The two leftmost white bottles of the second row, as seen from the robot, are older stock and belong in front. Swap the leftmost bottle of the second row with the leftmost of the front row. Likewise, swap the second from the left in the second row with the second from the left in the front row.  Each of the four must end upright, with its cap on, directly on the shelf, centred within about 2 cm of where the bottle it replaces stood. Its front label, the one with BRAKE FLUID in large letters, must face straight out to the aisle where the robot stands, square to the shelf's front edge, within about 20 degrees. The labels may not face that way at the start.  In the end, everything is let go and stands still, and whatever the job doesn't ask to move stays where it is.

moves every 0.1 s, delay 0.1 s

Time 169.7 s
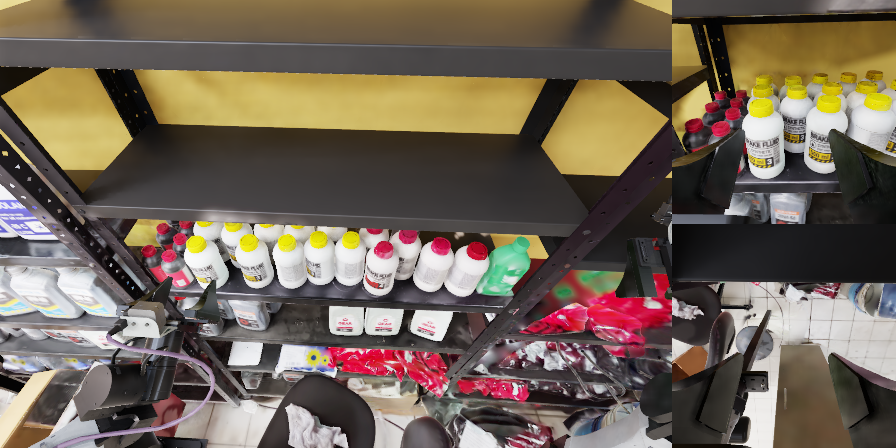C547 R646631326500588548600502495087 L428631334504463593600500496086

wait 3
L500498500
L500498499
L500498499
L500497499
L500497499
L499498499
L499498500
hold
hold
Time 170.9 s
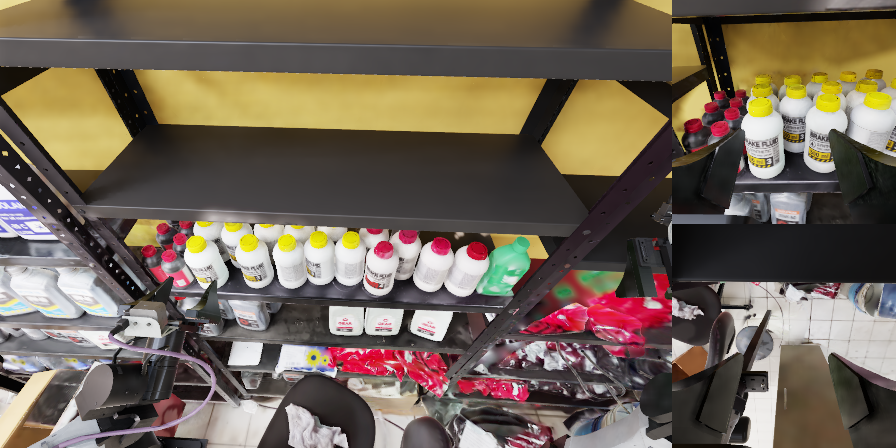C547 R646631326500588548600502495087 L428631334504463593600500495086

hold
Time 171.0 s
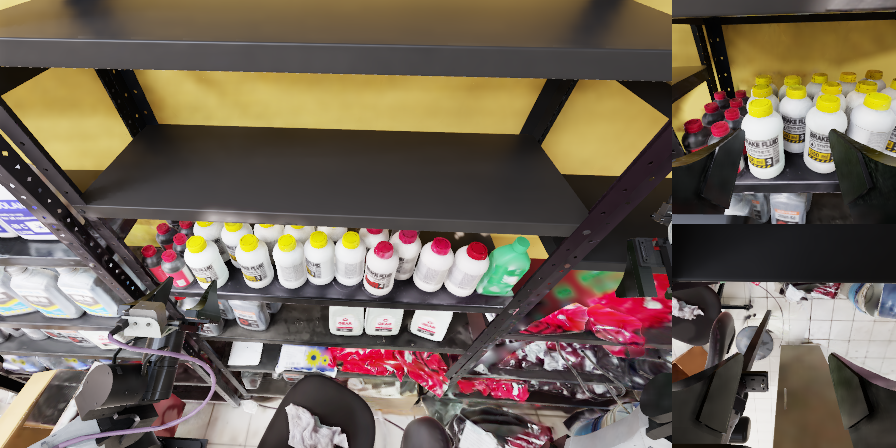C547 R646631326500588548600502495087 L428631334504463593600500495086

done
